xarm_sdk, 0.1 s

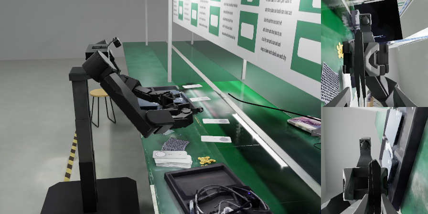R 462 1 147, 1 100 -2, 15 -3 -99, 12. L 427 61 160, 41 -91 8, -16 1 99, 43. Camera 88 -1758 806, 13 93 -34, 99 -14 0
right.set_servo_cartesian([461.9, 1.3, 147.3, -91.4, -8.5, -0.6])
right.set_gripper_position(105)
left.set_servo_cartesian([426.8, 61.2, 159.7, 85.6, -8.2, 25.1])
left.set_gripper_position(369)

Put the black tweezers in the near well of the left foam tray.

right.set_servo_cartesian([464.5, 3.5, 157.2, -91.1, -9.8, -0.2])
right.set_gripper_position(0)
left.set_servo_cartesian([429.5, 63.9, 163.7, 85.6, -8.9, 25.4])
left.set_gripper_position(376)
